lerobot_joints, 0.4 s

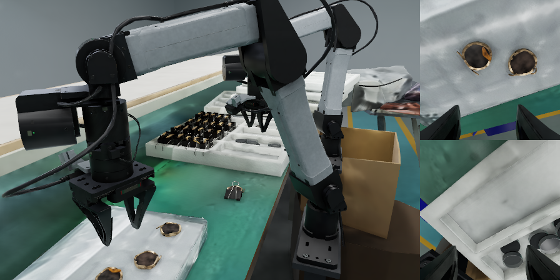R joints 29 86 69 -74 0 -24, 216 -108 135, -2 -3 -100, 81 -59 0, 60. L joints 43 116 103 -78 0 63, 281 493 131, -1 0 -100, -33 -94 1, 50. Camera 1 836 411, 34 -88 -32, -93 -36 -1
{"right_j1.pos": 29.4, "right_j2.pos": 86.4, "right_j3.pos": 68.8, "right_j4.pos": -74.1, "right_j5.pos": 0.5, "right_j6.pos": -24.3, "right_grip.pos": 61, "left_j1.pos": 43.0, "left_j2.pos": 115.8, "left_j3.pos": 103.2, "left_j4.pos": -78.0, "left_j5.pos": -0.3, "left_j6.pos": 62.5, "left_grip.pos": 51}

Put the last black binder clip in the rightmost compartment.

{"right_j1.pos": 39.0, "right_j2.pos": 94.7, "right_j3.pos": 76.1, "right_j4.pos": -73.5, "right_j5.pos": -0.8, "right_j6.pos": -22.3, "right_grip.pos": 67, "left_j1.pos": 43.0, "left_j2.pos": 115.8, "left_j3.pos": 103.2, "left_j4.pos": -78.0, "left_j5.pos": -0.3, "left_j6.pos": 62.5, "left_grip.pos": 50}
